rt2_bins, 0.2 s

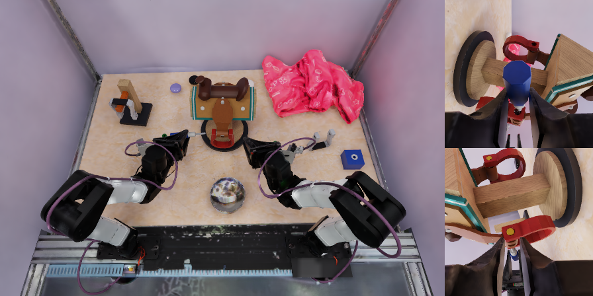R 318 -89 133, 94 24 -25, -26 1 -97, 20. L 353 129 127, 95 -18 -24, 25 6 97, 22. Camera -161 -26 951, 49 2 -87, 0 -100 -3

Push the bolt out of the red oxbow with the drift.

0 128 127 128 129 128 128 196 128 128 128 128 128 128 230
